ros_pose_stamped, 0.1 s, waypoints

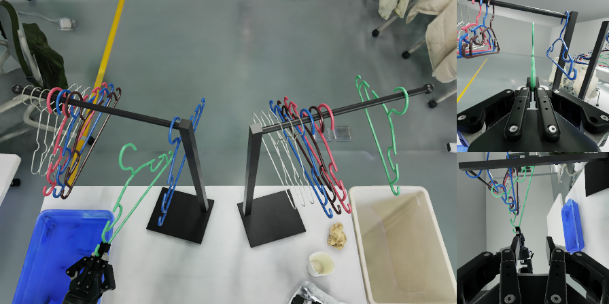R 224 -180 344, 50 87 -4, -8 0 -100, 39. L 331 289 418, 96 -28 9, -29 -94 15, 6. Camera 159 -25 1223, 48 2 -88, 2 -100 -1
right_pose: {position: {x: 0.2240, y: -0.1802, z: 0.3442}, orientation: {x: -0.690, y: 0.210, z: -0.153, w: 0.676}}
right_gripper: {position: 0.0393}
left_pose: {position: {x: 0.3306, y: 0.2890, z: 0.4178}, orientation: {x: 0.673, y: -0.045, z: 0.721, w: 0.161}}
left_gripper: {position: 0.0057}

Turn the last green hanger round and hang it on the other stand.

right_pose: {position: {x: 0.2231, y: -0.1805, z: 0.3442}, orientation: {x: -0.690, y: 0.209, z: -0.146, w: 0.678}}
right_gripper: {position: 0.0398}
left_pose: {position: {x: 0.3526, y: 0.2628, z: 0.4537}, orientation: {x: 0.596, y: -0.066, z: 0.792, w: 0.115}}
left_gripper: {position: 0.0000}
